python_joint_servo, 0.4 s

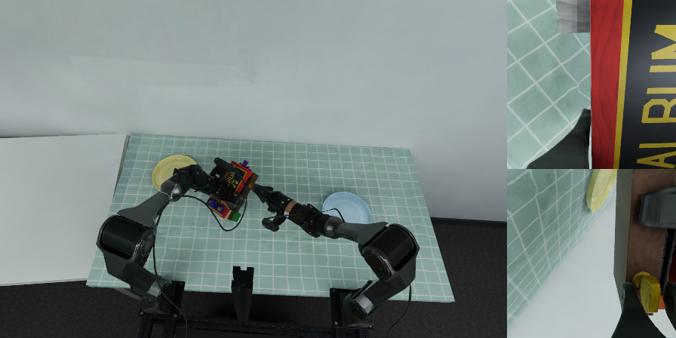R joints 41 95 -38 -17 -38 -109, 308 21 174, 58 76 -29, -17 46 87, 26. L joints -18 90 -55 -36 43 39, 304 104 134, 20 -49 -85, -62 -74 27, 87. Camera -141 30 1025, 53 1 -85, 6 -100 3
right.servo_j([0.711, 1.664, -0.658, -0.303, -0.666, -1.897])
right.gripper.move(0.026)
left.servo_j([-0.314, 1.572, -0.967, -0.635, 0.751, 0.683])
left.gripper.move(0.087)

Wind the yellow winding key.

right.servo_j([0.714, 1.667, -0.663, -0.296, -0.671, -1.900])
left.gripper.move(0.074)
